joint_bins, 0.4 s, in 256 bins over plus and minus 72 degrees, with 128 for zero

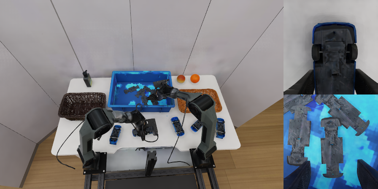R joints 32 113 -71 -19 32 34, 387 -93 85, 36 9 -93, 25 -97 1, 60. L joints -58 111 -55 -5 33 27, 169 13 41, 3 -12 -99, -99 -15 -2, 49. Camera -192 35 1018, 55 -2 -84, -4 -100 0

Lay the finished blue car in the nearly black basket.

128 128 128 128 128 128 156 137 110 129 130 145 124 99
